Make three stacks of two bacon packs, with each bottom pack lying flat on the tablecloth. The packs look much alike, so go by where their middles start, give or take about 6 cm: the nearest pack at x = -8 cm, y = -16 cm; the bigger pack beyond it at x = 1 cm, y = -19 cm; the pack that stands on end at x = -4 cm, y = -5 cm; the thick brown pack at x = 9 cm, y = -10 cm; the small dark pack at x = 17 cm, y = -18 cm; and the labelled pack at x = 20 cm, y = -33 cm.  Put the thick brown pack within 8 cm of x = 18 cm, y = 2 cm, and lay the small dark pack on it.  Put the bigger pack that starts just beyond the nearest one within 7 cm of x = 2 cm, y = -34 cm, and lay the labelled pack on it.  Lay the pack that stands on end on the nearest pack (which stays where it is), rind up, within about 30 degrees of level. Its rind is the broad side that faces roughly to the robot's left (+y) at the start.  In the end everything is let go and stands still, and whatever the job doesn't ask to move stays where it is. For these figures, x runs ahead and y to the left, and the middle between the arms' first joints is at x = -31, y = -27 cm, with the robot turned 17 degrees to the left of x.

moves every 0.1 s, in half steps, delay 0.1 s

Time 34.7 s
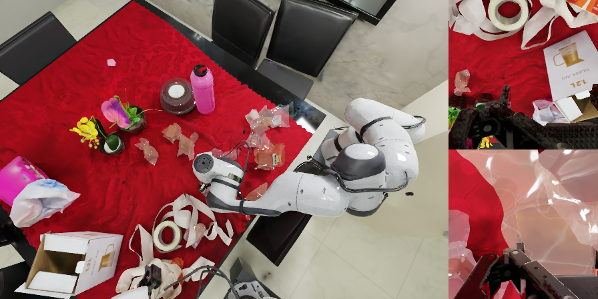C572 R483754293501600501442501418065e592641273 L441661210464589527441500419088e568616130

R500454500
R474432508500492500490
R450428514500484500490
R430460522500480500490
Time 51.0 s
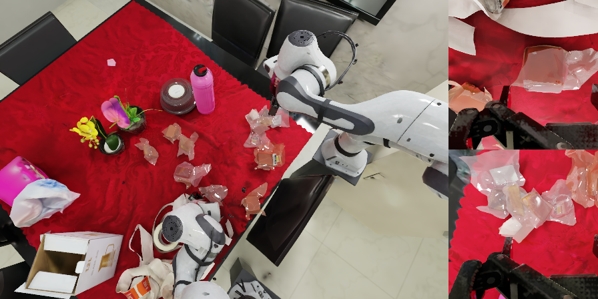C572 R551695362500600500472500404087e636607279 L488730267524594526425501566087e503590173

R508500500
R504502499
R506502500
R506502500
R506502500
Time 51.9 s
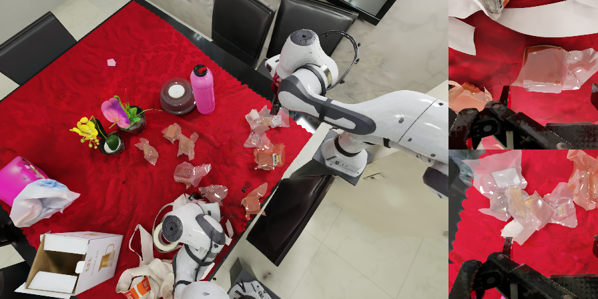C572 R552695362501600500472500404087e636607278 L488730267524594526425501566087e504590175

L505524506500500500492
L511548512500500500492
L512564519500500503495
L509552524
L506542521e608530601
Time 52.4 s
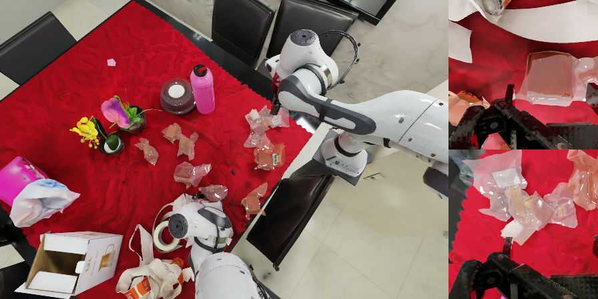C572 R552695362501600500472500404087e636607278 L490739269524594525425501566079e514591189

L501536513
L501524504
L501518504
L503520503
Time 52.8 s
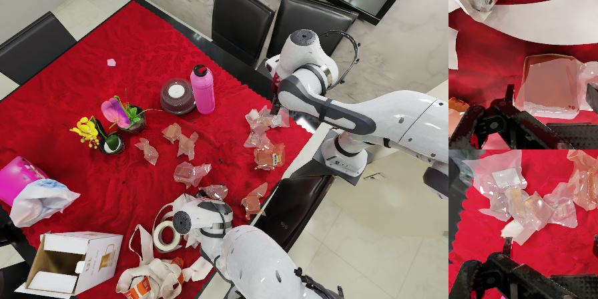C572 R552695362501600500472500404087e636607278 L491745271524593526425501566079e528596203

L501520504
L501518504
L501516504
L501516501
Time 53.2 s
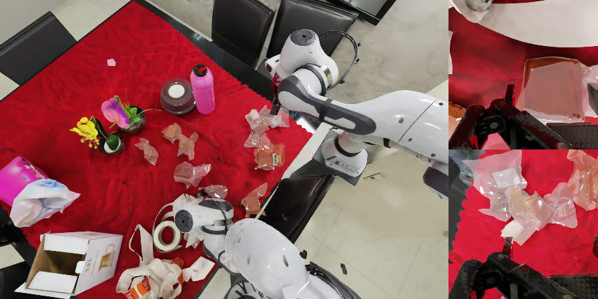C572 R552695362501600500472500404087e636607278 L492748272524593526425501566079e531598207

L500512500499500501460
L500508500499500501460
L500506500500500500460
L497506497500500500460
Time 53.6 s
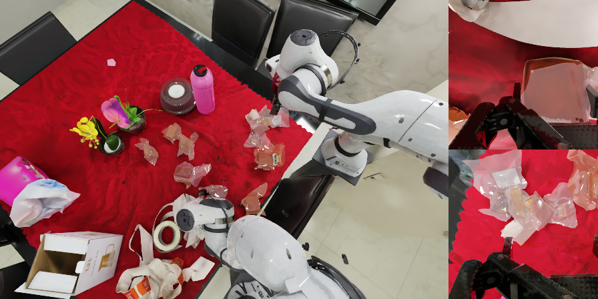C572 R552695362501600500472500404087e636607278 L492749273524593526425500567061e532600208

L497506497499500501460
L499506496497500500460
L499506496497500500460
L499504496497500500460
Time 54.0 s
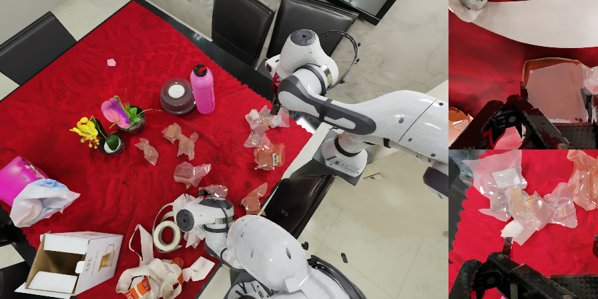C572 R552695362501600500472500404087e636607278 L492749273524593527425500567053e532600209

L499504496
L499504496
L499504496
L499504496
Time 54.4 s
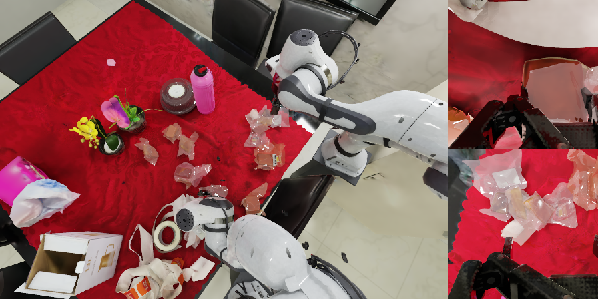C572 R552695362501600500472500404087e636607278 L492749273524593526425500567053e532599208

L502482496493498504490
L503458494490494507490
L512452495480490513490
L517464492473486515490
L516482491467486520490
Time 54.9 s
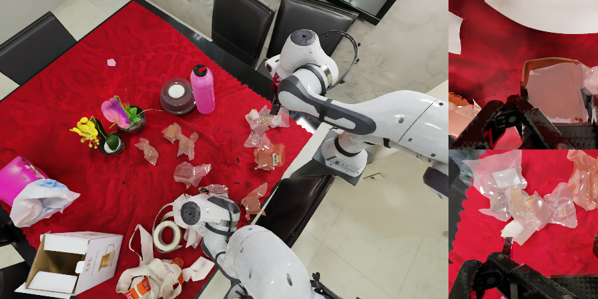C572 R552695362501600500472500404087e636607278 L494743272517597518422502562053e531596201

L517484498470486520490
L513486493468484519490e573520503
L513484496468484519490e576528508
L516482496467484517490
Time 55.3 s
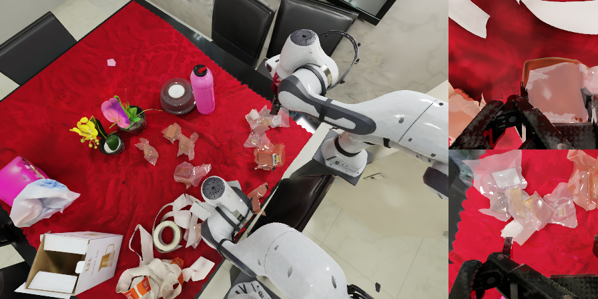C572 R552695362501600500472500404087e636607278 L497741271502600497415504553053e544599200

L516484493468484516490
L520486495468484516490
L521486496468482513490
L524488497467480512490
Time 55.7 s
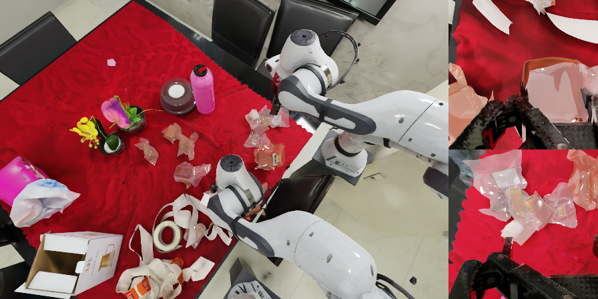C572 R552695362501600500472500404087e636607278 L501738270493596474409504541053e558606204

L526488498467480509490
L530492497469480507490e507536543
L530492497469478507490
L533494497470476503490
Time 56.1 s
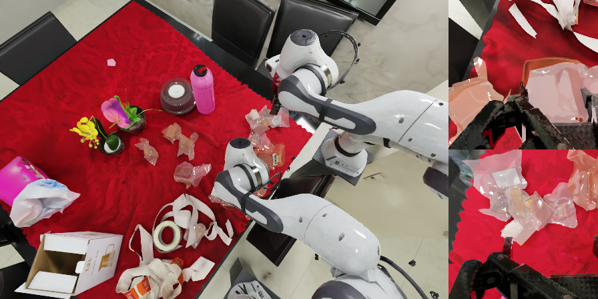C572 R552695362501600500472500404087e636607278 L507737268492587452404506526053e563615211

L535496497469476502490
L540498499472474499490
L541498500472474499490
L541496500472472499490
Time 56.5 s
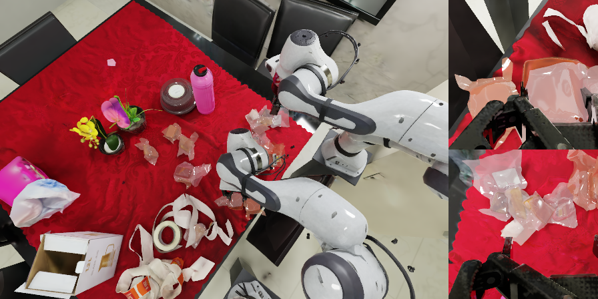C572 R552695362501600500472500404087e636607278 L515737267502575433401508507053e562623221

L541496497472474499490
L541498500472474499490e470534544
L541498500472474499490e466532543
L541496500473472498490
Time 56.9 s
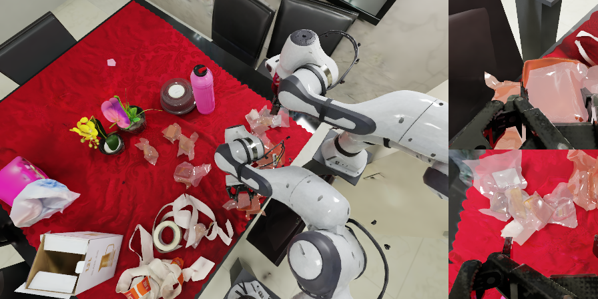C572 R552695362501600500472500404087e636607278 L523737265516559421401507486053e558631230

L541498500473472498490
L540502499475476499490
L534506501477480499490
L524506502483486499490
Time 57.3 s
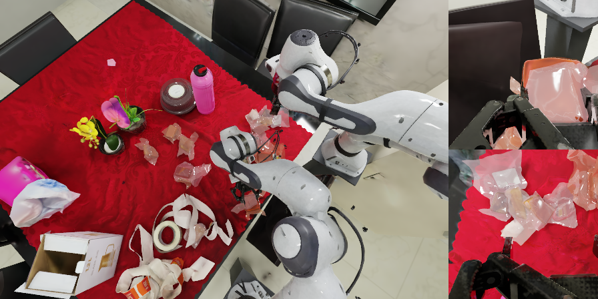C572 R552695362501600500472500404087e636607278 L531738264531543416406503467053e552638237

L513508505492492500490
L507510504497496500490
L506510503
L504512502497496500490
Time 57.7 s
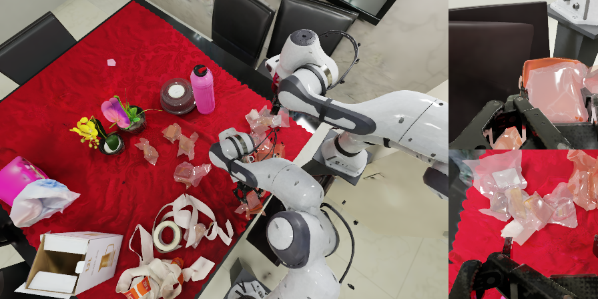C572 R552695362501600500472500404087e636607278 L534741264536538415408501461053e551643239

L503512503
L503510503497496500490
L503504503
L503502503
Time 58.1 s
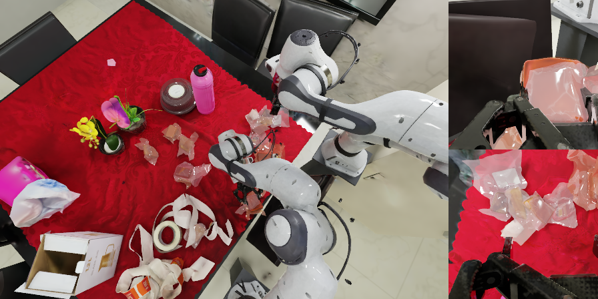C572 R552695362501600500472500404087e636607278 L534743264538537415409500460053e550645240

hold
hold
L500496503
L500496503
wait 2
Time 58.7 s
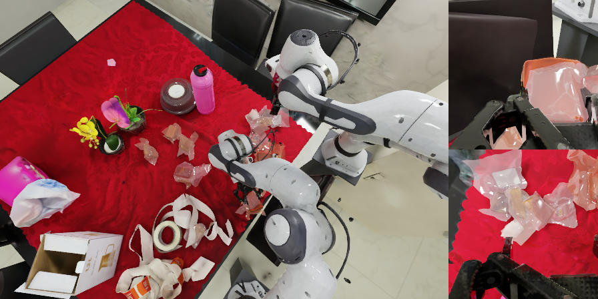C572 R552695362501600500472500404087e636607278 L534744264538537415409500459053e550645241

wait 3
L500500500500500500525
L499500501500500500525
L499498501500500500525
L499498501500500500518
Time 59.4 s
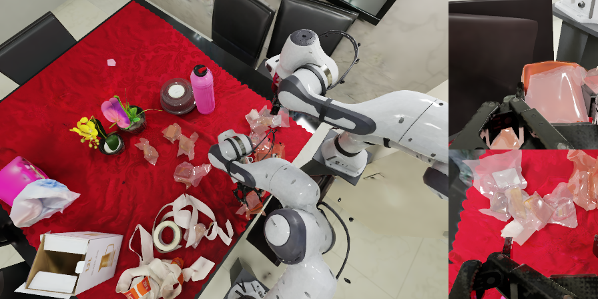C572 R552695362501600500472500404087e636607278 L534743264538537415409500459064e550645241

L495482513500502500509
L491466522
L483442535
L479434539
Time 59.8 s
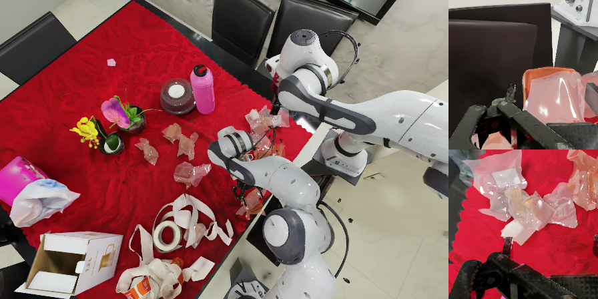C572 R552695362501600500472500404087e636607278 L533738267538537415408501460078e548644241

L479436539
L482440539e460486507
L486456529e467490506
L489468521
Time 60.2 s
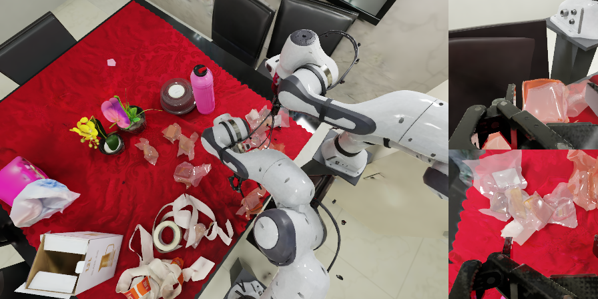C572 R552695362501600500472500404087e636607278 L530726275538537415409501460078e542642242

L494488508
hold
L501504499
hold
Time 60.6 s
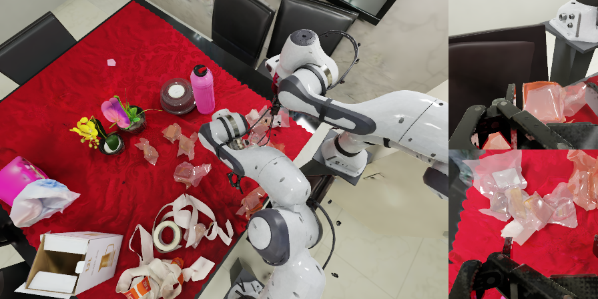C572 R552695362501600500472500404087e636607278 L529722277538537415409501459078e539641243

hold
hold
hold
hold
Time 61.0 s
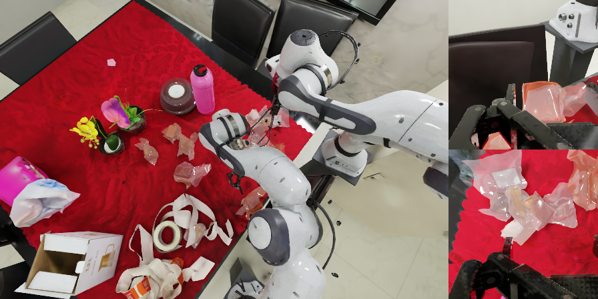C572 R552695362501600500472500404087e636607278 L529723277538536415408500460078e540641243

hold
hold
hold
hold
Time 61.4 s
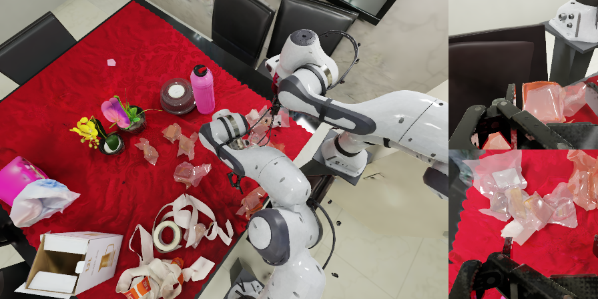C572 R552695362501600500472500404087e636607278 L529723277538536415408500460078e540641243

hold
hold
hold
hold
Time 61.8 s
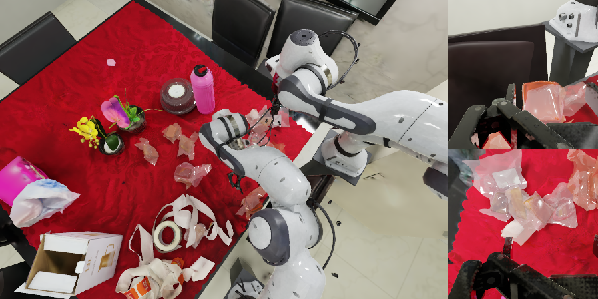C572 R552695362501600500472500404087e636607278 L529723277538537415408500460078e540641243

done
